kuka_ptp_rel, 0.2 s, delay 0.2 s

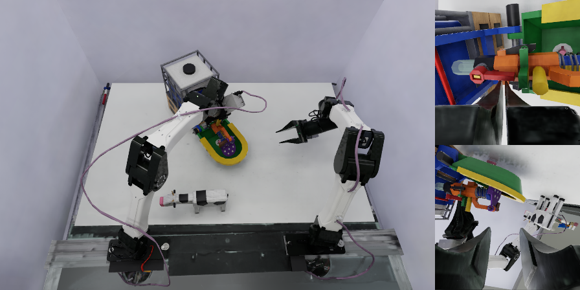R joints -9 119 90 -67 -50 53, 373 -220 139, 8 76 -64, -89 -24 -39, 36. L joints -34 122 113 -45 -7 39, 464 53 161, 55 -23 -80, -81 -39 -44, 0. Camera -169 60 981, 52 -3 -86, -3 -100 2

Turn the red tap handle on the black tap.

R: GRIP(36.9)
L: PTP_REL {A1 -0.01, A2 -0.03, A3 -0.06, A4 0.05, A5 -0.05, A6 -0.07}
